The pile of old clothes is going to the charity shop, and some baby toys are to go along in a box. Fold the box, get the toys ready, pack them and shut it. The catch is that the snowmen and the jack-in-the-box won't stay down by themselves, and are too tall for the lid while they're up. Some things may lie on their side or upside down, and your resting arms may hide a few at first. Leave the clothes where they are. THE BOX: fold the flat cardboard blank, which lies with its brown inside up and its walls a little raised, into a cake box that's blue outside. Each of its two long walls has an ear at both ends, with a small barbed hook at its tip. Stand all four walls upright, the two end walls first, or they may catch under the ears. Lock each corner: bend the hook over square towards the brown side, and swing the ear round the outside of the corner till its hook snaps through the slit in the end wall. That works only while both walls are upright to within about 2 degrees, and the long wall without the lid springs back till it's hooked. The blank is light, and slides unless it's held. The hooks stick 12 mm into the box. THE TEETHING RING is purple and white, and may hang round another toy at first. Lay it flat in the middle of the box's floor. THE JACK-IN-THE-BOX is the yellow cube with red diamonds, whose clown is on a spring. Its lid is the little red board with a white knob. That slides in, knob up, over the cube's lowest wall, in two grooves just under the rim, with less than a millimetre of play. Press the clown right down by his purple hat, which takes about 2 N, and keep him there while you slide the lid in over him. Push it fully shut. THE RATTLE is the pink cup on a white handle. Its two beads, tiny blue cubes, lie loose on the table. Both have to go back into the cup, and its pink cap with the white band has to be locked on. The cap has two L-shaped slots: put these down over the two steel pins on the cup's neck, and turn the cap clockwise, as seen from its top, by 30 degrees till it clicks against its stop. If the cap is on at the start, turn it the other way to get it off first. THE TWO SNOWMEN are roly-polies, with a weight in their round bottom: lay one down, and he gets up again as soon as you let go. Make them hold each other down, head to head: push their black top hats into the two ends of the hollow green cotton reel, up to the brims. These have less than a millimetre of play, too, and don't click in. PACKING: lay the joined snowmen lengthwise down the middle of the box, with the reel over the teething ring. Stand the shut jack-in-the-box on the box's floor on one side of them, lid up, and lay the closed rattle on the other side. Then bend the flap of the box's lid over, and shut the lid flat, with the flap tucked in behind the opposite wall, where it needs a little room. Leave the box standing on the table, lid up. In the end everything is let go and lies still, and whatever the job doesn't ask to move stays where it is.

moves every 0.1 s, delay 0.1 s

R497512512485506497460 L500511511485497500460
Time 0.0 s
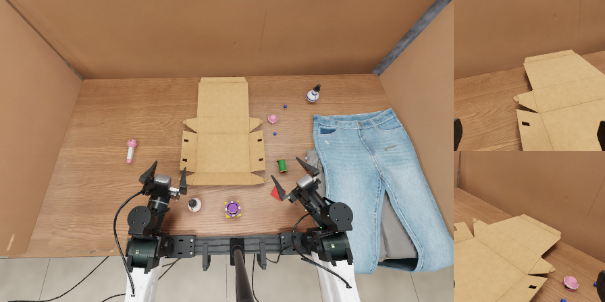C569 R547651292445500583581475554091 L459654296519508598597513480091

R495523523469513495460 L500523521470495501460
R497524533461520492470 L499522528462492501471
R504512540463527492488 L497508532465490500488
R506509544464529492495 L496506534466488500495
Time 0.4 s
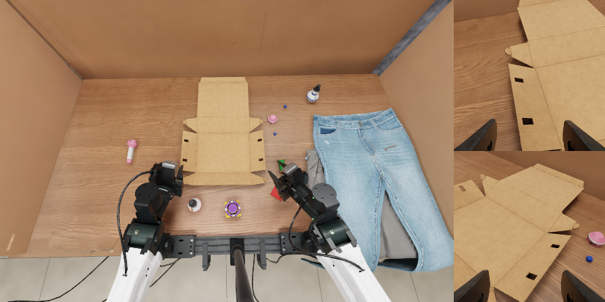C569 R542665298454544577583491555041 L459668301514552584598507480041

R505510544464530493500 L497508536466488500500
R501510544464529493500 L498510537466489500500
R497510543465527494500 L499510539467489500500
R492509545466526495500 L500511540467489500500
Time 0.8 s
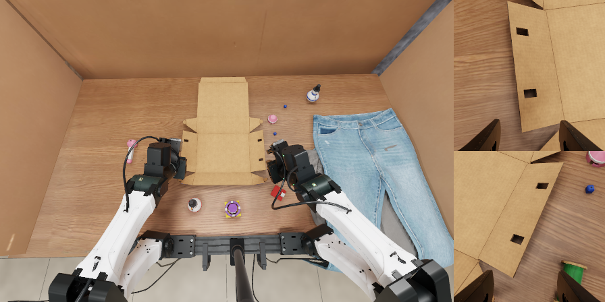C569 R543676308483585549594500533041 L459677309505588547599501487041

R490512544466526495500 L500512541467489501500
R490512541470523496500 L500510538473490501500
R491511539474522497500 L499509536478491500500
R492506531483517500500 L498505528486493499500
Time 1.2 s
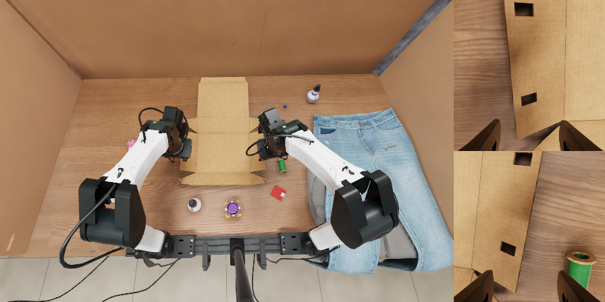C569 R542683317501600509599498512041 L460683317499600506600501495041

R491503525490513501500 L498502523492494499500
R494498515496508502500 L499498515498496499500
R495496512500505503500 L500496513501497498500
R497496508501504502500 L500496510502497498500
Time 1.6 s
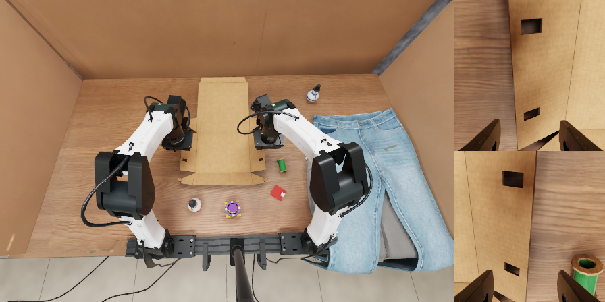C569 R540685322502600499600498504041 L459685321498600499600502497041

R498496508501503502500 L500497509502497498500
R498496508501503502500 L500497508501497499500
R498496508502503502500 L499497507501497499500
R498498506 L499498506
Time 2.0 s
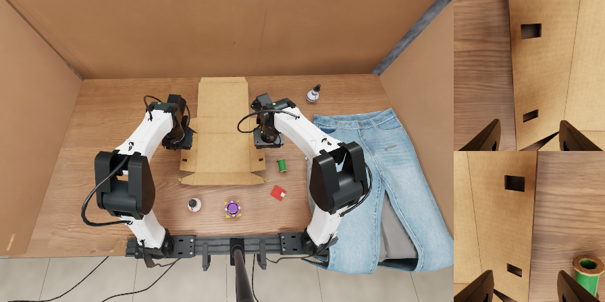C569 R540684323501600500600499502041 L459684322499600499600501499041

R499500502 L499499504
L500500502
hold
hold
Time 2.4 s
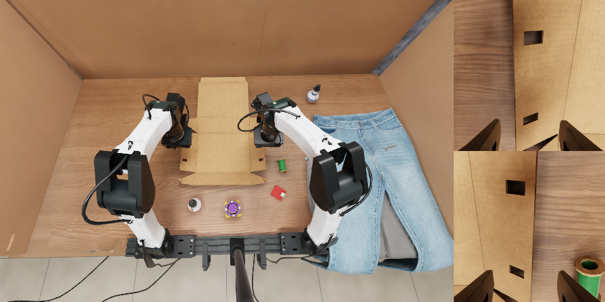C569 R539684323500600500600500500041 L459684323499600500600501500041

hold
R499511503 L499511503501501500500
R497520504 L497520504
R498524502 L497524502
R500525495 L497526494497502500500
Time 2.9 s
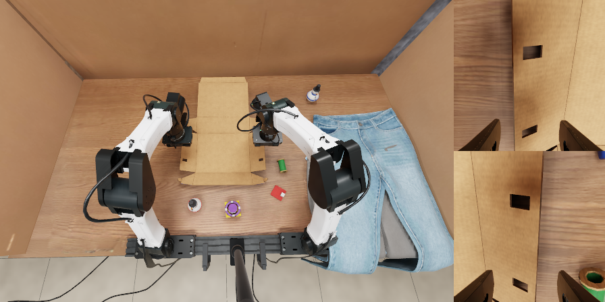C569 R538687327499600503600501500041 L459687326500600503600500501041

R501524491497500499500 L499524492497502500500
R501522490497500499500 L500521491497502500500
R501520490497500499500 L500519491498502500500
R501518490497500499500 L500517492498502500500
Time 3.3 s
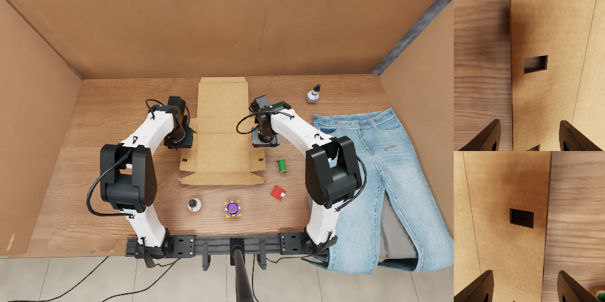C569 R538692327499600503600501500041 L459692326500600503600500501041

R501515489497500499500 L500514491497502501500
R501515489497500499500 L500514491497502501500
R500516489497499499500 L500515492498502501500
R500517489497499498500 L500516492498502501500
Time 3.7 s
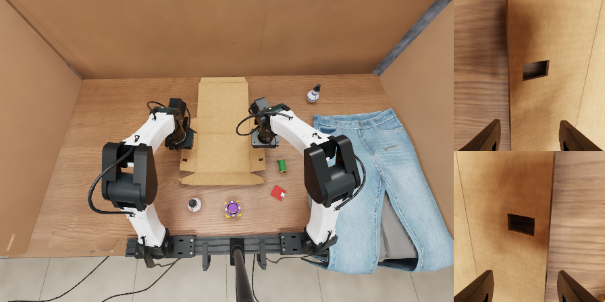C569 R538695327499600504600501499041 L459695327500600503600500501041

R501515488496499498500 L500514490497502501500
R502511489497499498500 L500511490497502501500
R502509490497499499500 L500508491498502501500
R501508490 L500508492498502501500
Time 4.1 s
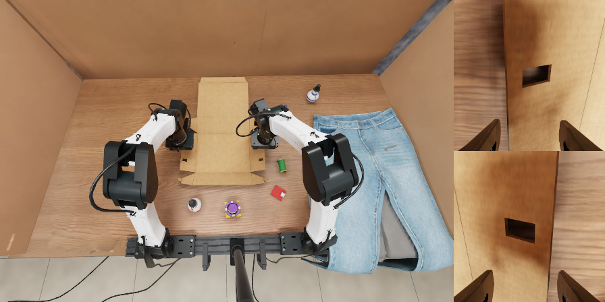C569 R538696327499600503600501499041 L459696326500600502600500501041

R501508490498499499500 L500507491498502501500
R501508490498499499500 L500505493
R501506492 L501503496
R500502496
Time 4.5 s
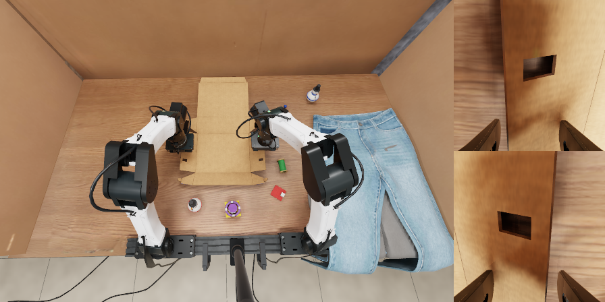C569 R538698325500600501600500499041 L459698324500600500600500501041

R500500498
R500500498
R500500498
hold
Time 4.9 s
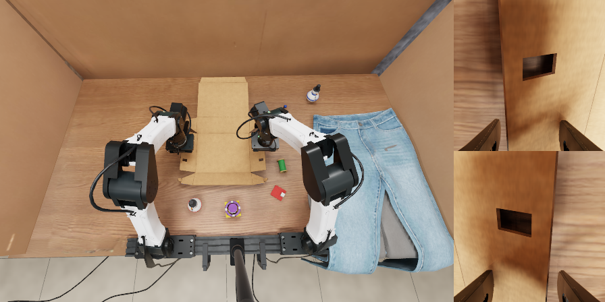C569 R538698325499600501600501499041 L459698324500600500600500500041

R500499498
hold
R499498500
R499498500
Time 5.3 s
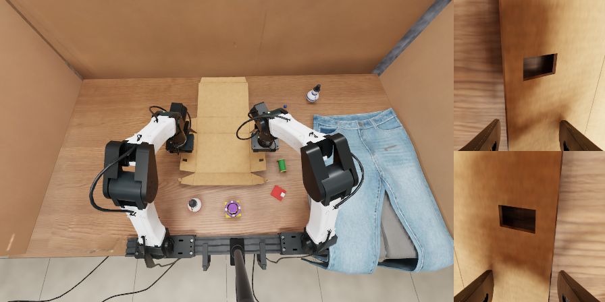C569 R538699324500600500600500499041 L459699324500600500600500500041

R499498500
R500498501
R500498501
R500498501
R495495501 L505496500
R490491500 L510493500
R486486501 L514488501
R483480505 L516483502
R479476511504501502500 L519478505
R473475514505500503500 L525474509504499498500
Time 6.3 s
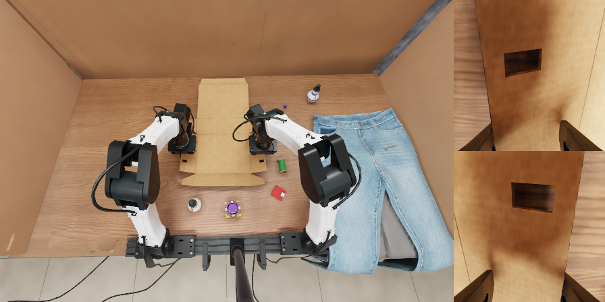C569 R537697321504600496600496499041 L460698322496600497600504499041

R471478514505500504500 L527476510504499496500
R470483512504500506500 L528478510505500494500
R472488510503500506500 L528480509505500493500
R476491508502500506500 L527481508504500493500
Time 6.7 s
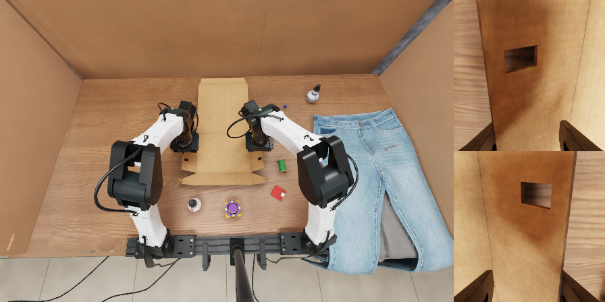C569 R533692323505600499600495499041 L463695323494600498600506500041

R479494507502500506500 L524481508504500493500
R482496507501500505500 L521482508504500493500
R482497507501499505500 L520484507504500493500
R482497507501499505500 L520484508504500493500
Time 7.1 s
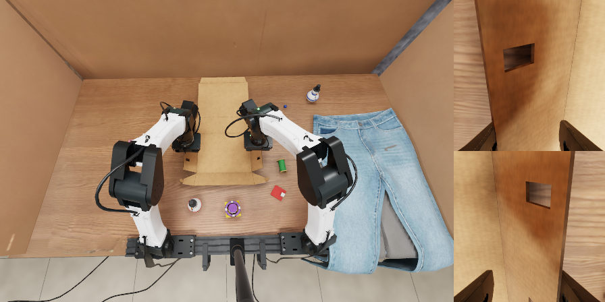C569 R532691323505600500600495498041 L464695323493600497600507500041

R483498506501499505500 L519484507504501493500
R483498507501499505500 L519484507504501493500
R486499505500499505500 L517486506503501493500
R490502502499499504500 L513490504502500494500
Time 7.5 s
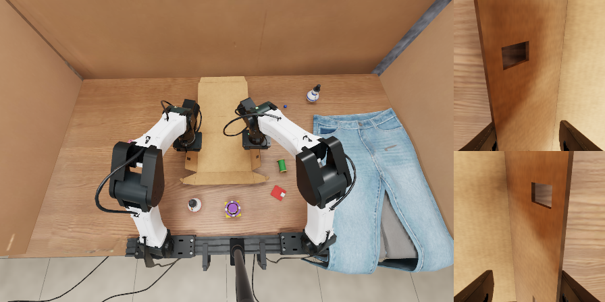C569 R529690325502600501600498499041 L467692324496600500600504500041

R495503500 L507495502501500497500
R497503499 L502499500
R498503499
R500502499
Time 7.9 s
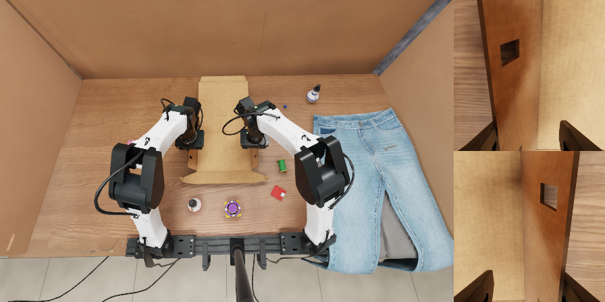C569 R527691325500600500600500499041 L469691324500600500600500500041

L498501500
R502500500 L498501500
R502500500 L498501500
R502500500 L498501500
R502500500 L498501500
R502500500
R502500500
R502500500
R502500500
R496499500 L504500500
R491498500 L508500500
R489498500 L509499500
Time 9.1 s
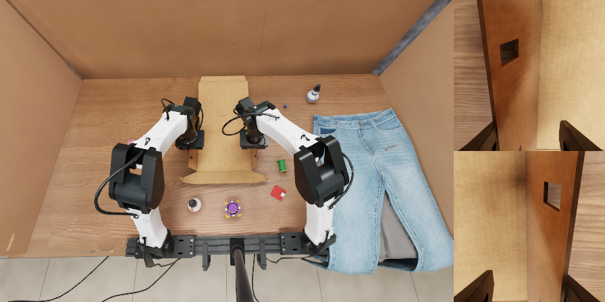C569 R527691324500600500600500500041 L470690324499600501600501500041

R488498501 L511499500500499499500
R490498500 L510500500
R491498500500500500500 L511501500
R492497500 L511501500
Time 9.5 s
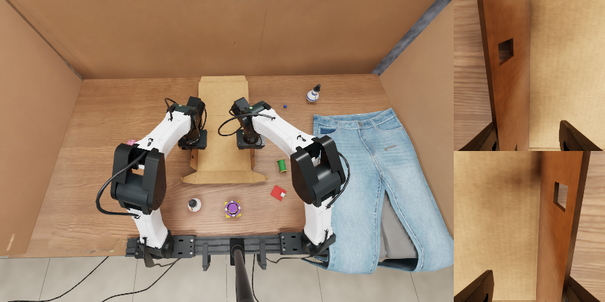C569 R524690325500600501600500501041 L472690324499600502600501500041

R494497500 L511501500
R496498501 L511501500498499499500
R496498501 L509502501
R496498501 L507504501
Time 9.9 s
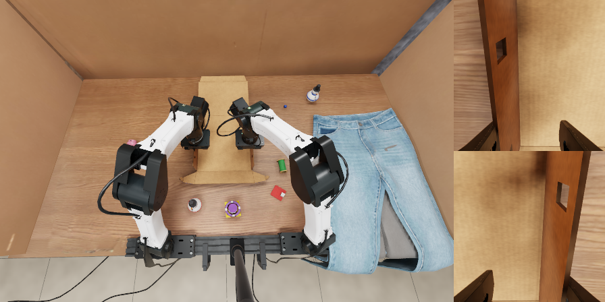C569 R523690325500600500600500501041 L475688324499600502600501500041

R497498500 L504506500
R498498500 L503507499
R499498500 L503507500
L503507500
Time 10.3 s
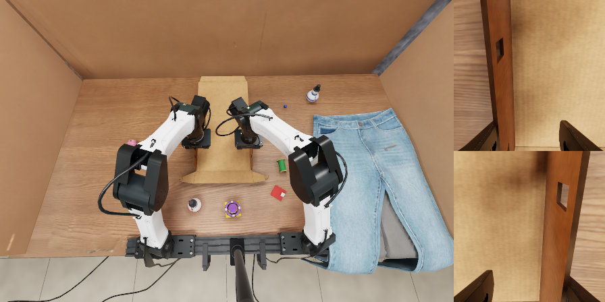C569 R523690325500600500600500501041 L475688324499600502600501501041

L503507500
L502507499
L502504499
L501503499
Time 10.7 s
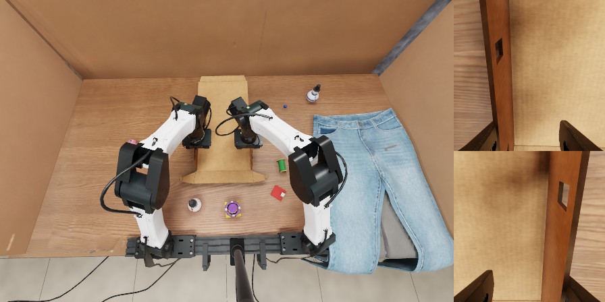C569 R522690325500600500600500501041 L476689325499600501600501501041

L501502499
L501502499
L501502499
L501502499
hold
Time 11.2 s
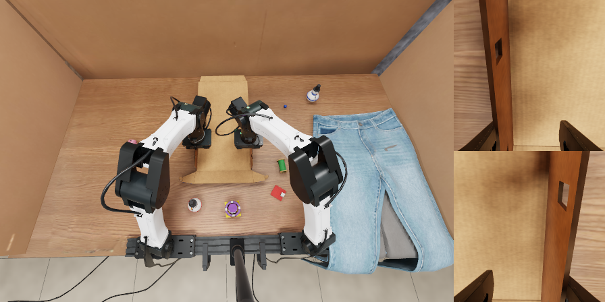C569 R522690325500600500600500501041 L476689324499600500600501501041

hold
R501500500500500500505 L500501499500500500531
R501500500500500500505 L500501499500500500531
R502500501 L496500501501499502514
R504500502 L490500502501498503500
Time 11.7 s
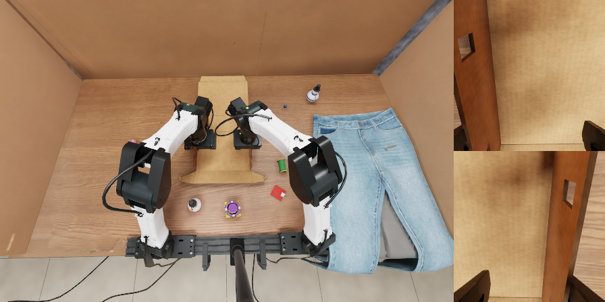C569 R521690324499600500600501501045 L479690324502600499600498500071

R504500503 L490500502501499503500
R504500502 L491500502501499503500
R508484502 L490485501501499503500
R511469502 L487470500
R511460514504501507500 L488462498504505504500
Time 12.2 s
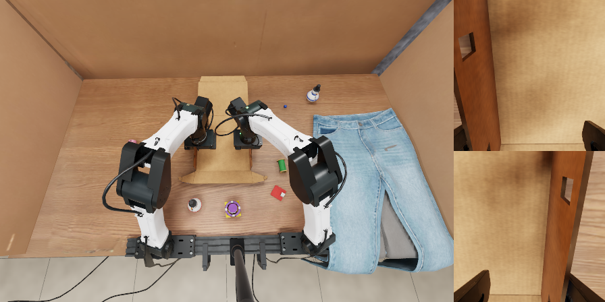C569 R522688323500600497600500501045 L478689322501600496600499500071

R512457529507502516500 L490459499509511505500
R516463547510503530500 L496467489514525509500
R514470559512502541500 L501478479517536514500
R512478563513500547500 L505489467516543518500
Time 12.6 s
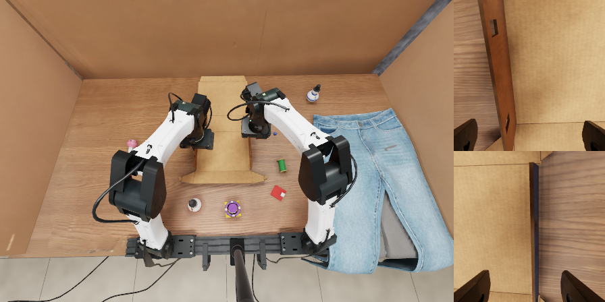C569 R528680339477597509597524494045 L477681320497600508599505484071

R508483558511498550500 L505493465516546520500
R502494554510496551500 L501492466516546521500
R500505551508495553500 L500490468517546521500
R500518544505495549500 L501491468517546522500
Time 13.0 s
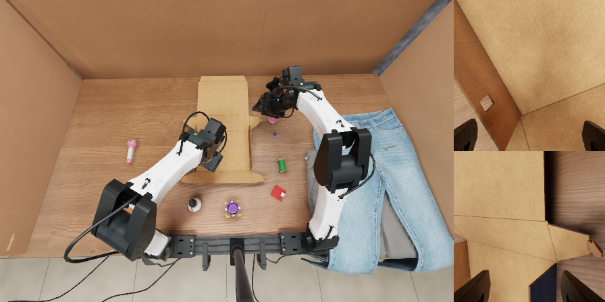C569 R534677364434570528573568501045 L482682307490595528578525443071

R500524539503495545500 L502493469517545522500
R493525525500495534500 L502497469517544522500
R486524512496495525500 L501499470517544522500
R484514502495496515500 L499503474515538521500
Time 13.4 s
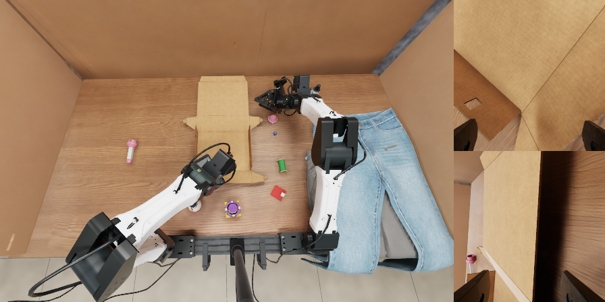C569 R535688377414540532544589508045 L487682296495587549539547421071

R486507501495498509500 L499505478514533519500
R489502499497498505500 L497504485511524516500
R491502498498498504500 L495502490508517513500
R495503498498498503500 L494498497506510508500
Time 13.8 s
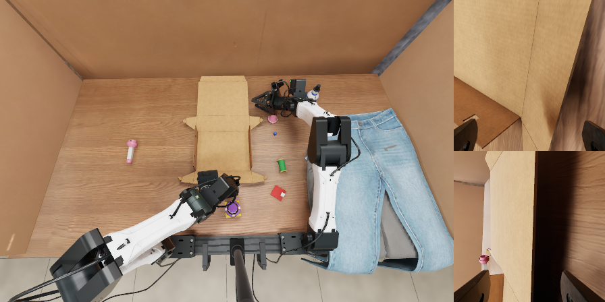C569 R532689378411535530538592507045 L488685290500581559508559419071

R497505497498499502500 L494496500505505505500
R498505497 L495495500504503503500
R498505497 L495496500503502503500
R498506497 L496496500503501502500
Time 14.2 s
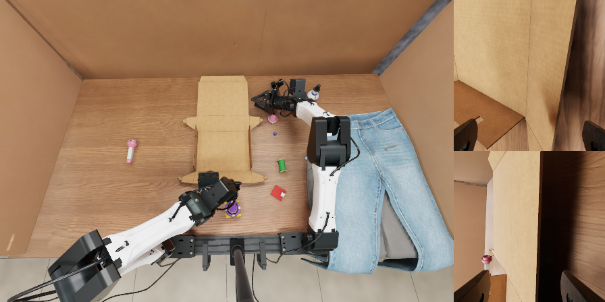C569 R532689378411534530537593506045 L488685290500580560503560420071

R498505497 L496496500503501502500
R499503498 L496497500
L497498500
hold
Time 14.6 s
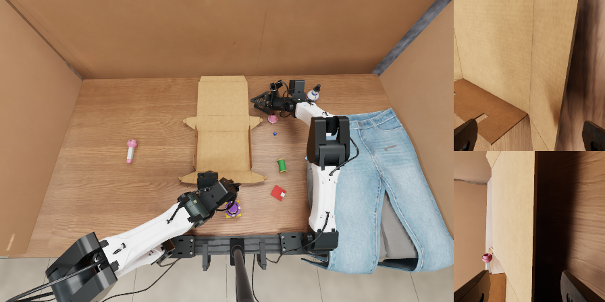C569 R531690377410534529537593506045 L487684290500578562502562422071

hold
hold
hold
R490505501 L500507504
R481507503 L499513508
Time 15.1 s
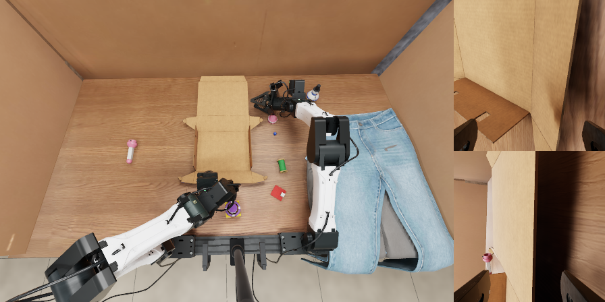C569 R531689378410533529536593507045 L487684290500578563502563422071

R481509501 L498514507
R482511502497502499500 L494517506497500503500
R487508507498503499500 L495516506497500502500
R490508508497503498500 L496516506496500501500
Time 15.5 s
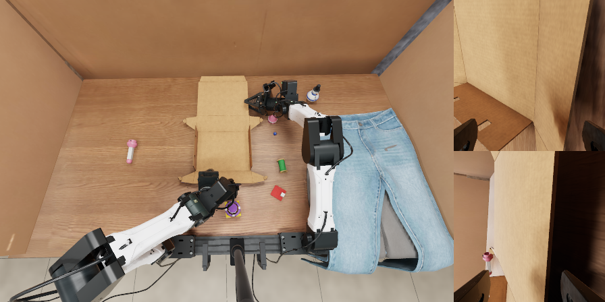C569 R523691378409532527535593508045 L487687293501576565501565424071

R492509508497503498500 L497516504496501501500
R492504509499503498500 L498514503496501501500
R496498509501503499500 L498512500496501501500
R496496511502503499500 L498512501496500500500
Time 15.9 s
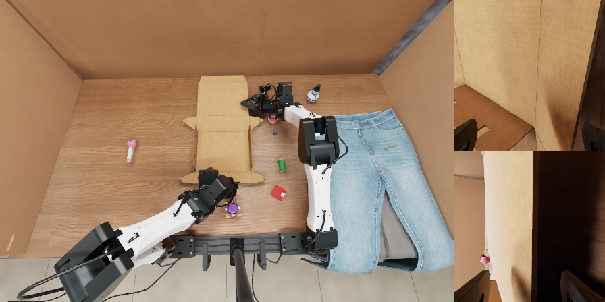C569 R520695377409533526536593505045 L487689294500576565500565424071

R496497511501503499500 L498512502496500500500
R494499511501503498500 L498513502496500500500
R493499511502502498500 L498513502496500500500
R496497510502502499500 L498511501496500500500
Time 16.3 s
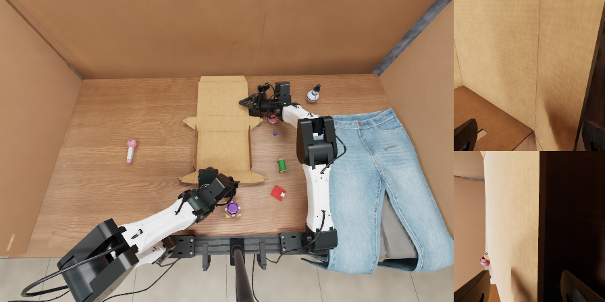C569 R518695378410533527536593504045 L487691295500576565500565424071

R499496509502502499500 L498509500496500500500
R502496509502503499500 L499508499496500500500
R502496509502503499500 L499508499496500500500
R502497509502503499500 L499508499496500500500
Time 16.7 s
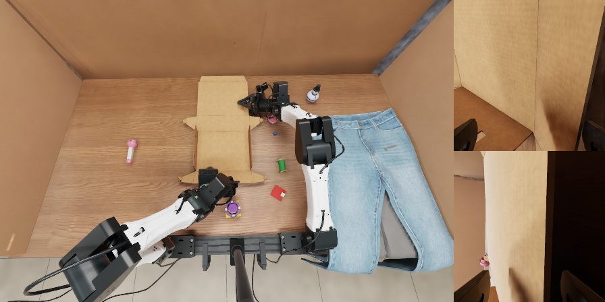C569 R517695379409533527535593505045 L487691296500577564499564423071

R502497508501502498500 L499507499496500499500
R502497507 L500505500
R502498504 L501503500
R501500502 L501502500
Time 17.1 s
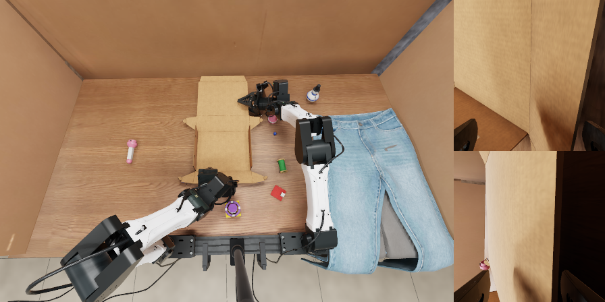C569 R517694381410534529537593505045 L486693295500579562500562421071

hold
hold
hold
L500499501501499500460
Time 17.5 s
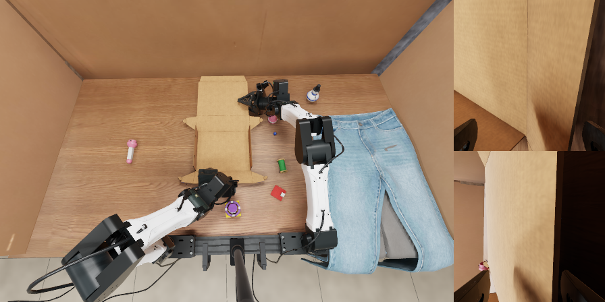C569 R518694381411534529537593505045 L486693295501579561500561421071

L500499501501499500460
L500499500501500501460
L500499500501500501468
L500499500501499500481
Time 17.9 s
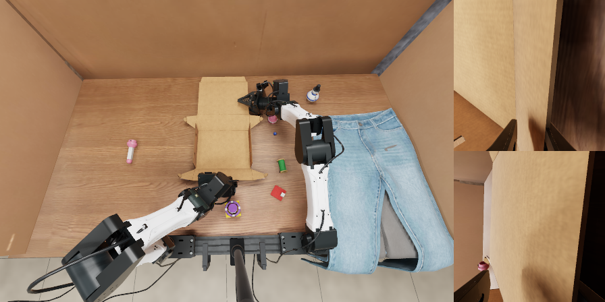C569 R518694381411534529537593505045 L486693295501579562500562421002

hold
hold
hold
L498498503493499501498
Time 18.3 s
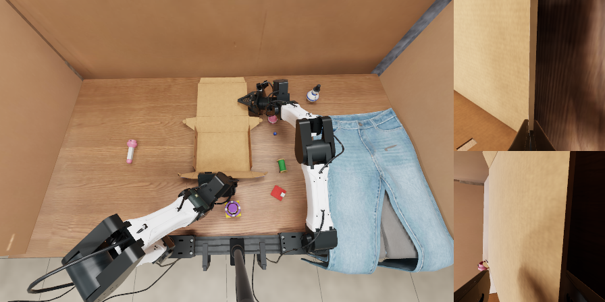C569 R518694381411534529537593505045 L486693295501579562500562421002

L498497506486500501498
L502495510482501499498
L504496510480502498498
L506497509479503497498
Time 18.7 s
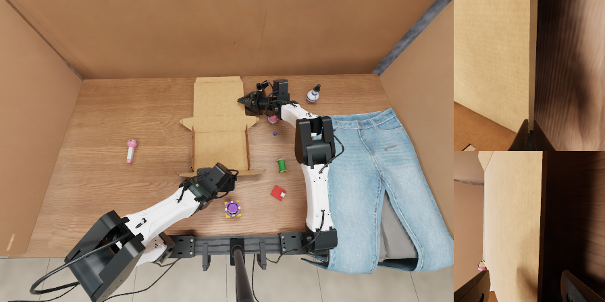C569 R518694381411534529537593505045 L485692297497588547502547412002

L506498509479504497498
R498491496503498499500 L506499509479504497498
R496482493506496498500 L506499509479504497498
R496473488512492495500 L506500509478504496498
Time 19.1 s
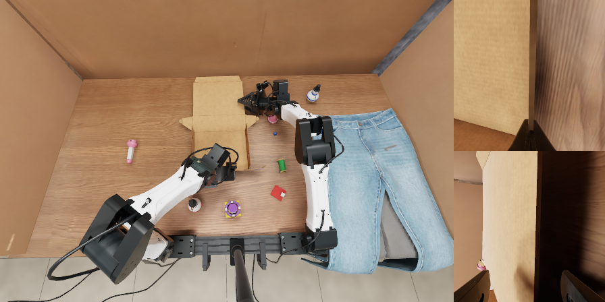C569 R518695380411536528538592505045 L485690300497597526503526403002

R496464484518488494500 L506500509478504496498
R496452482525484493500 L506501507481504496498
R496444481530482493500 L506502506485504496498
R498445479532481494500 L506502503491504496498
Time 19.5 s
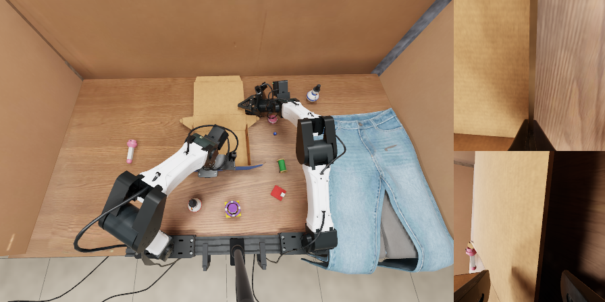C569 R518692374411541520545588518045 L485690303498600505503505400002

R499449477531481495500 L505502501495504496498
R501454474529481496500 L505501500497504497498
R502455471528481497500 L505501500497504497498
R501452470530480499500 L505501500497503497498
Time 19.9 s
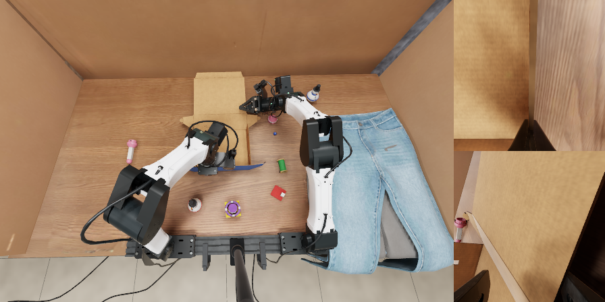C569 R520687368413547515548577541046 L485690303498600503502503400002

R500450469530479500500 L505501500497503497498
R499451468530478501500 L504500501498502497498
R497453469529478502500 L503500501
R494458476524483504500 L502500501
